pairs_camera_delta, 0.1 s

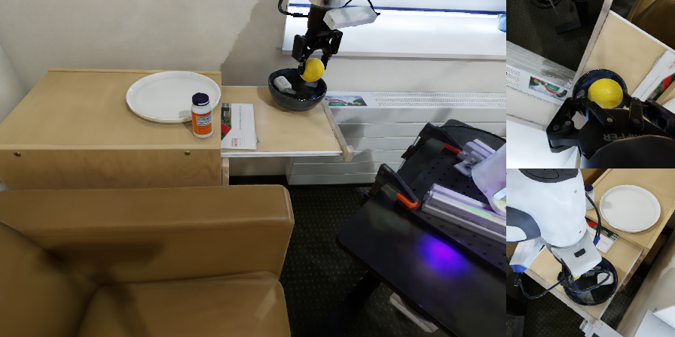R 167 -280 801, -7 70 71, -88 29 -37, 70. Camera 501, 6 -70 -71

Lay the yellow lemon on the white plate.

position x=-3 y=-2 z=+3 rotation rx=+0.3 ry=+0.0 rz=+0.3 grip=-40
